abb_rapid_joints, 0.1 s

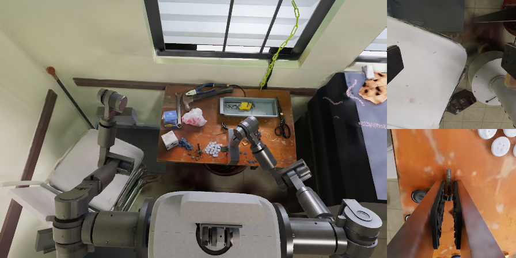R joints 136 -91 -126 -80 28 117 -51, 386 -131 16, -1 0 -100, 100 5 -1, 7. L joints -120 -88 104 -109 -12 136 -21, 482 424 149, 2 0 -100, 1 -100 0, 94. Camera 14 54 1251, 39 1 -92, 4 -100 0
T_ROB_R: MoveAbsJ [135.9,-91.5,-126.4,-79.6,28.1,117.0,-51.1], vmax, fine, tool0;
T_ROB_R: g_MoveTo 7.0;
T_ROB_L: MoveAbsJ [-119.6,-88.1,104.1,-109.0,-11.8,135.6,-20.9], vmax, fine, tool0;
T_ROB_L: g_MoveTo 93.9;

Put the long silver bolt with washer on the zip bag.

T_ROB_R: MoveAbsJ [136.5,-91.7,-126.0,-80.3,28.3,118.6,-50.8], vmax, fine, tool0;
T_ROB_R: g_MoveTo 3.0;
T_ROB_L: MoveAbsJ [-119.9,-88.0,104.1,-108.6,-11.8,135.5,-20.8], vmax, fine, tool0;
